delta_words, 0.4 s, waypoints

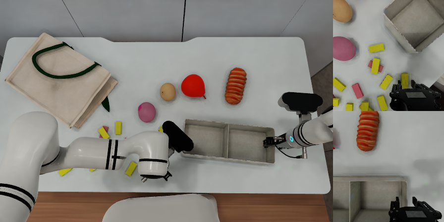R 336 777 122, 0 100 0, 99 0 -11, 41. L -33 808 51, 0 100 0, 69 0 -72, 32. Camera 841, -1 96 30, 100 1 0

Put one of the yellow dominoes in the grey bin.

R close 41 L right 2 down 13 near 2 tipaway 0 close 1
